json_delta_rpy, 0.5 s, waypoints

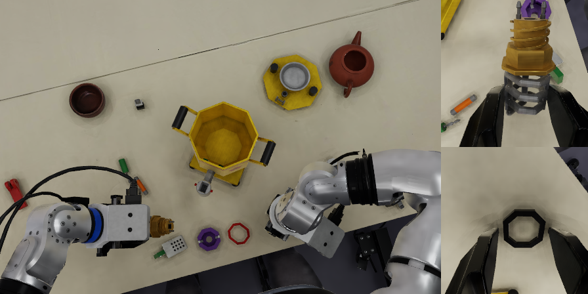R 169 -82 14, 3 0 -100, -71 70 -2, 43. L 200 148 73, -11 -56 -82, -98 20 -1, 33. Camera 139 34 833, 21 -5 -98, -22 -97 0

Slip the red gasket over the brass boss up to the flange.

{"right": {"position": {"x": -1.2, "y": 3.5, "z": 23.8}, "rotation": {"roll": 0.0, "pitch": 0.1, "yaw": 0.1}, "grip": 0.55}, "left": {"position": {"x": 0.0, "y": -0.2, "z": 0.1}, "rotation": {"roll": 0.0, "pitch": 0.0, "yaw": -0.1}, "grip": 0.00}}
